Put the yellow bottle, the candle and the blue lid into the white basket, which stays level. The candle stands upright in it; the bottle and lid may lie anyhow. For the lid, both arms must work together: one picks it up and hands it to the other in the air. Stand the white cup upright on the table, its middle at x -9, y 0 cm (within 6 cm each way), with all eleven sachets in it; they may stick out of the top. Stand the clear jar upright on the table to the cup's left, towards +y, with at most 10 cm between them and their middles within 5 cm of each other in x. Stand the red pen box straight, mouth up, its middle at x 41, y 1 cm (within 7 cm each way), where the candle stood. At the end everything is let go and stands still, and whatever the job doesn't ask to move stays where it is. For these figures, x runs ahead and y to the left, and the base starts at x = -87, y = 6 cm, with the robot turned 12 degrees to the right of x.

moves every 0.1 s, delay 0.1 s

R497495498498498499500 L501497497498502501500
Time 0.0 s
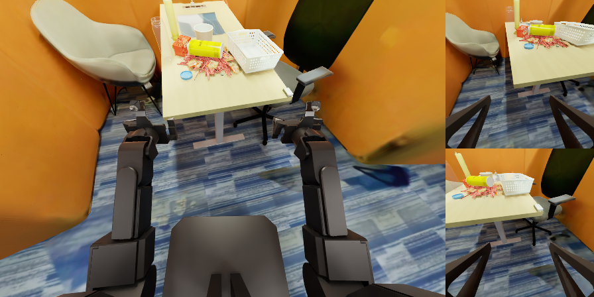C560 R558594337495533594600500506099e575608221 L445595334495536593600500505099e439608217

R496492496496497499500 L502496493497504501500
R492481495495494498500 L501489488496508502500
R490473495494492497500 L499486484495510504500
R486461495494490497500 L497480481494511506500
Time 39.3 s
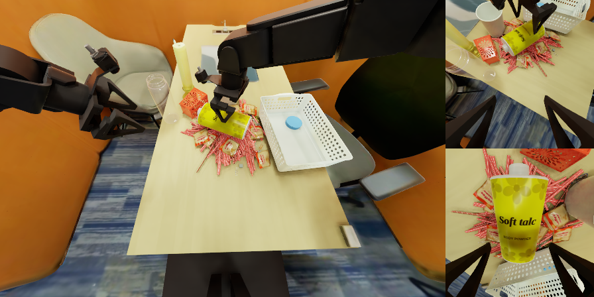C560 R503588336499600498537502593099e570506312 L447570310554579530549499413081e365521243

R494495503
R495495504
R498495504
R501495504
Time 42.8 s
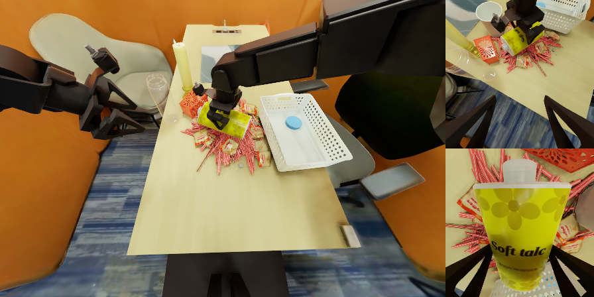C560 R500600337500600501538499592089e565514314 L447570310554579530549499413081e365521243

R500505497
R501505497
R501505497
R501505497
R501505497
R501505497
R501505497
R501505497
R501505497
R501505497
R501505497
R501504497
R501499501500500500490
R500494504502500500490
R500490507
R500485510504500500490
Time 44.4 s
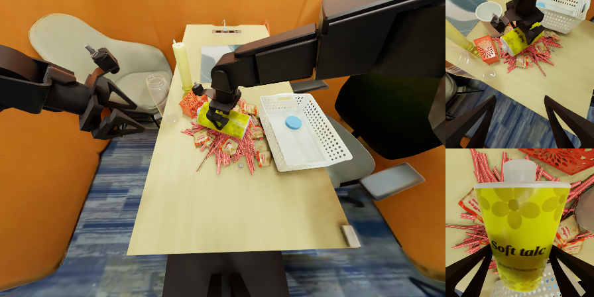C560 R499600337500600501538499593089e565514314 L447570310554579530549499413081e365521243

R501479509503500500490
R501473507
R505464506502502500490
R507456506502504501490
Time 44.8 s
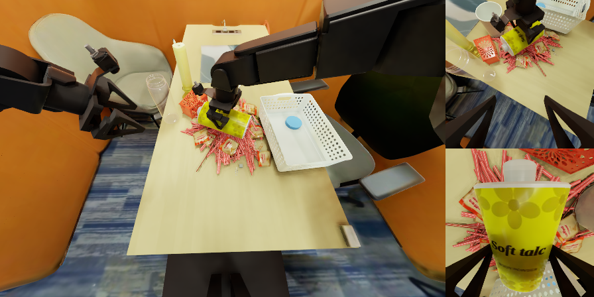C560 R500598337501600500539499592089e567512314 L447570310554579530549499413081e365521243

R514453503502507501490
R519454499502509502490
R527463494502511501490
R532471492502513501490
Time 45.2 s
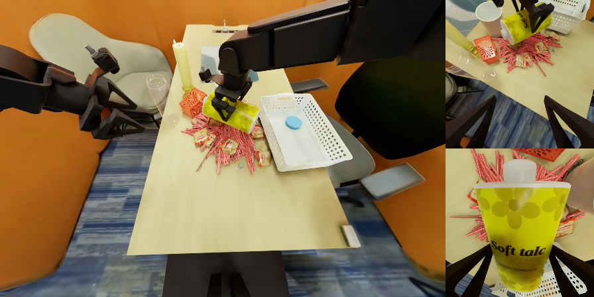C560 R508587336501600499552500585089e574507312 L447570310554579530549499413081e365521243

R522479493502508501490
R521481493503508501490e521480488
R526481492503512501490e524480486
R526481493503509500490
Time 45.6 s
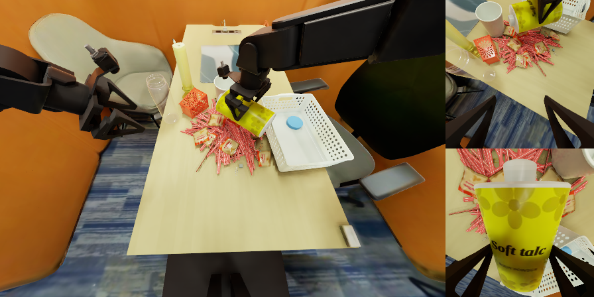C560 R517586332500600499564501577089e583504309 L446570310554579530549499413081e365521243

R531485493502511500490
R531486491502514500490
R526485491502510500490
R528485492502510500490
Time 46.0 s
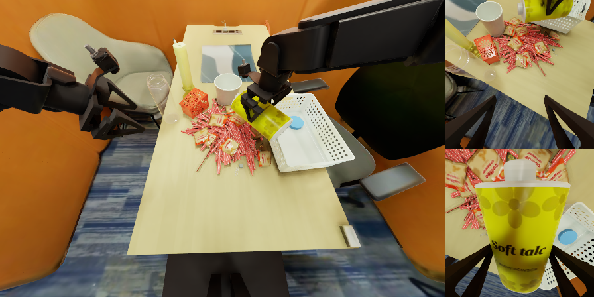C560 R529585329500600499577501564089e593503304 L447570310554579530549499413081e365521243

R530485491502513500490
R527485493502511500490
R528485493503511501490
R529485492503513501490
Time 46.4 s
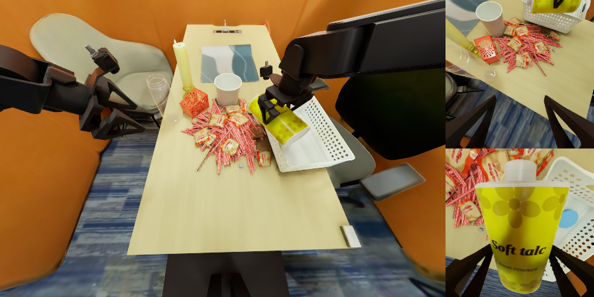C560 R541584325501600499588500547089e603503298 L447570310554579530549499413081e365521243

R526485492502511500490
R526485494502511500490
R524485493502511501490
R525485493503510501490e525498477
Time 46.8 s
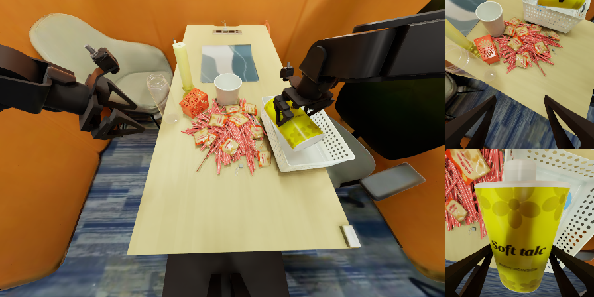C560 R552584321501600497595500531089e611503292 L446570310554579530549499413081e365521243

R515485498503506501490
R508487499503504502490
R508490496502504501490
R510490495502505501490
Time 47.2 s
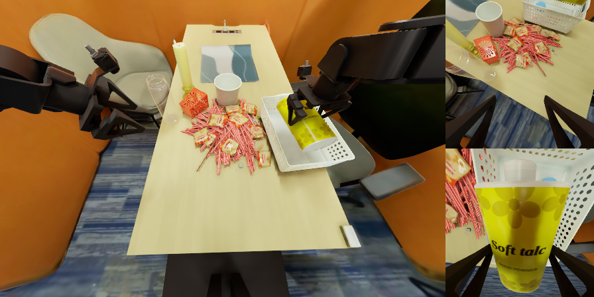C560 R559583320501600498597499522089e617504287 L447570310554579530549499413081e365521243

R509491497502505501490
R506490498501503501490
R504490499501502501490
R505490499502503501490
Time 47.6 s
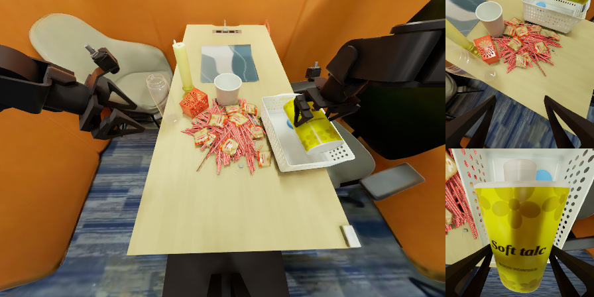C560 R562583318501600498599499516089e620504284 L447570310554579530549499413081e365521243

R506490499502503501490
R505490499502503502490
R502489500502502501490
R500490501
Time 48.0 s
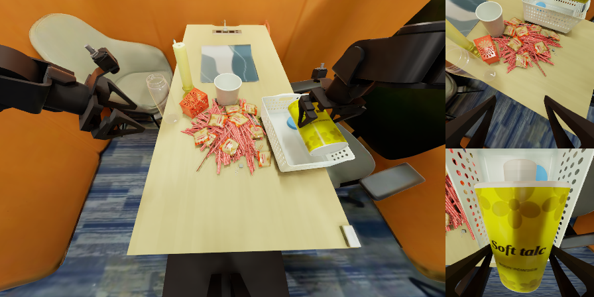C560 R565583317501600498599499511089e621504283 L447570310554579530549499413081e365521243

R497490501
R498490502
R497490502
R498490502
R498490503
R499491503
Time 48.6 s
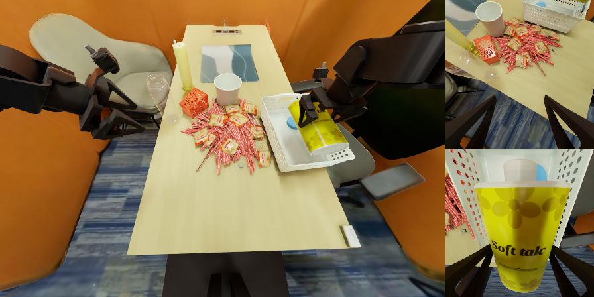C560 R565582317501600498599499512089e621504282 L447570310554579530549499413081e365521243

R500495502
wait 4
R500504500
R500509500
R500520499
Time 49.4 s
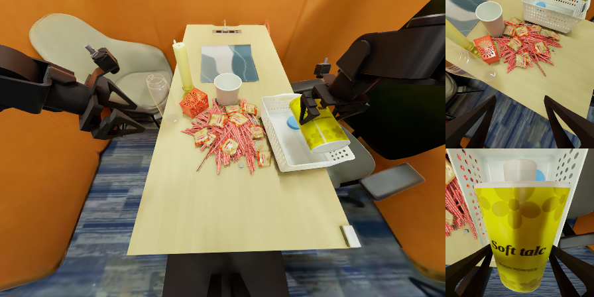C560 R564580318501600501599499512089e622504282 L447570310554579530549499413081e365521243

R500530497
R500541494497500500490
R501541497
R502532497
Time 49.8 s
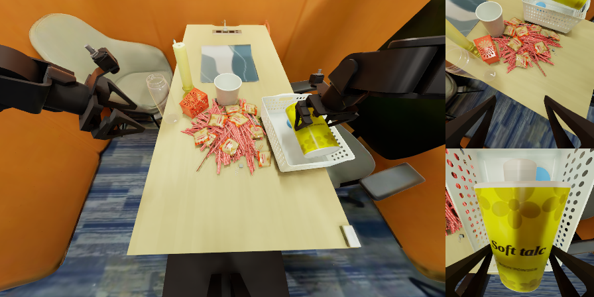C560 R564589318499600502599500512089e622508283 L447570310554579530549499413081e365521243

R501527498
R500526498
R499526497
R499524495497499499490
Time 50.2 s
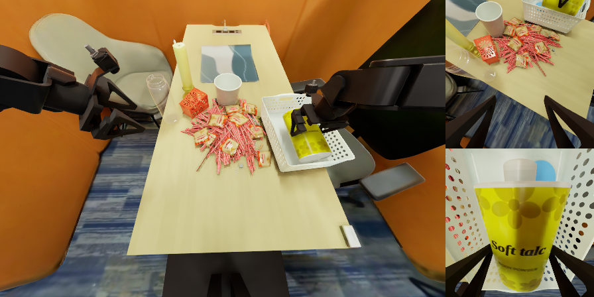C560 R565597319499600502599501511089e621513284 L447570310554579530549499413081e365521243

R499517497e498514504
R500515497e498514503
R498515497
R499515498
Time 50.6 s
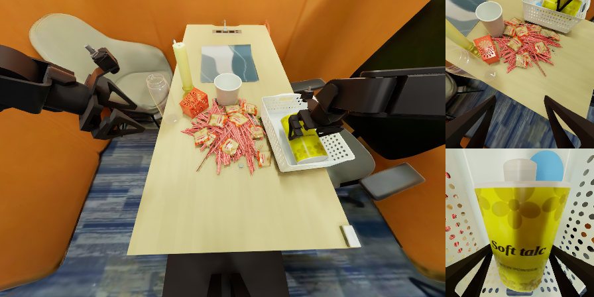C560 R565601318500600501599500512089e621516285 L447570310554579530549499413081e365521243

R499514499
R498512498
R497512498
R497512498
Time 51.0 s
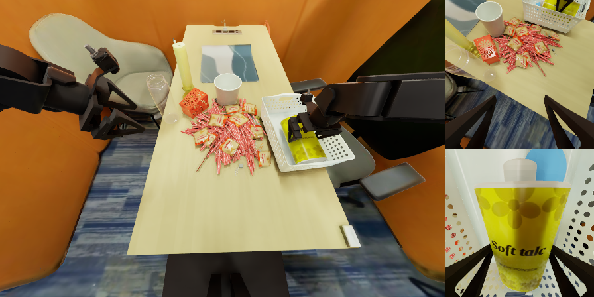C560 R566603318500600501599500511089e621518285 L447570310554579530549499413081e365521243

R497511498499499499514
R497509497499499500512
R497508498499499500509
R498508496
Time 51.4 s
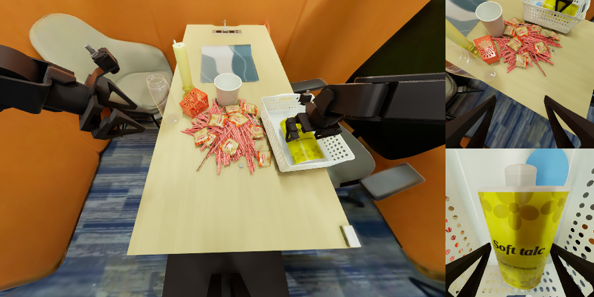C560 R565604319499600502599500512099e621519286 L447570310554579530549499413081e365521243

R499509495
R499509495
R499509495
R500506497
R500503499
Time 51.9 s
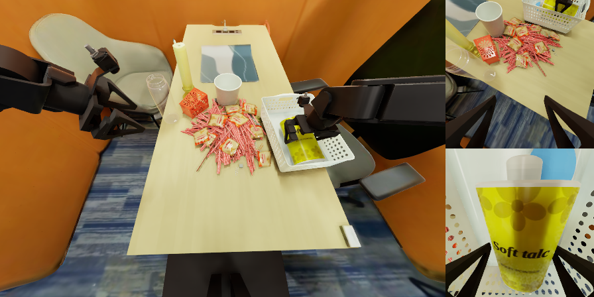C560 R565605318499600501599500512099e620520286 L447570310554579530549499413081e365521243

hold
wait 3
R500492500
R500484500
R500469502
